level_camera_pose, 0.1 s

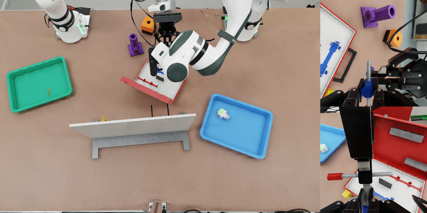R 27 859 600, 5 71 -70, -100 1 -6, 13. L 30 838 568, -5 71 71, -6 -71 70, 21. Camera 1043, -1 94 33, 100 1 0
R507715400505571430400501494013 L507710392495571571494429570021

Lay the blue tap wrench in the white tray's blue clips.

R507714400505571430400501494000 L507709393495570571494429570036
